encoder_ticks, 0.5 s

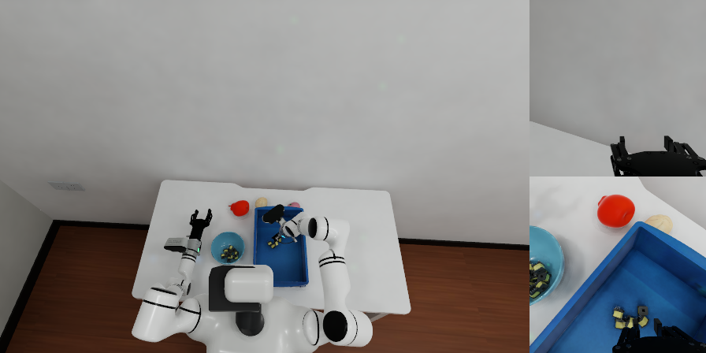R joints 94 98 -28 61 -40 12 1, 420 -67 94, 25 17 -95, 69 -73 5, 26. L joints -14 -120 118 19 -33 60 -27, 473 277 153, 100 -7 -6, -4 -93 36, 62. Camera -112 -36 1417, 53 4 -84, 8 -100 1
3112,3161,1724,2743,1588,2185,2064,26,1889,686,3389,2259,1676,2735,1740,62

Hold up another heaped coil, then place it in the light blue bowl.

3095,3195,1707,2699,1600,2190,2090,27,1889,686,3389,2259,1676,2735,1740,62
